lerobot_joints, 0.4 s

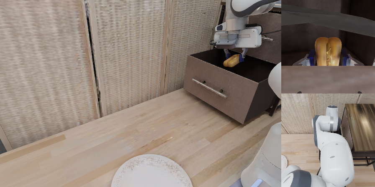R joints -120 42 96 -125 -45 98 -47, 373 -280 262, -25 2 -97, -97 -2 25, 50. Camera -80 513 567, 72 -46 -52, -53 -85 0
{"j1.pos": -119.6, "j2.pos": 41.8, "j3.pos": 95.5, "j4.pos": -125.4, "j5.pos": -44.8, "j6.pos": 97.5, "j7.pos": -46.9, "grip.pos": 62}

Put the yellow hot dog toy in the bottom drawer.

{"j1.pos": -102.9, "j2.pos": 40.5, "j3.pos": 78.2, "j4.pos": -123.0, "j5.pos": -50.4, "j6.pos": 97.9, "j7.pos": -41.9, "grip.pos": 54}
